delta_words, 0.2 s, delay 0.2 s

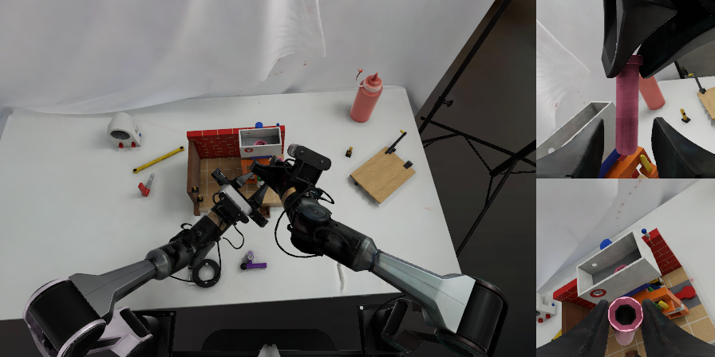R 21 639 335, -20 55 81, 84 53 -14, 23. L -22 679 321, 66 4 75, 66 45 -60, 33. Camera 940, -1 91 42, 100 1 0

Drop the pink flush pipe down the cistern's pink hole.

R right 0 close 23 L left 11 up 1 near 14 tipaway 0 open 1
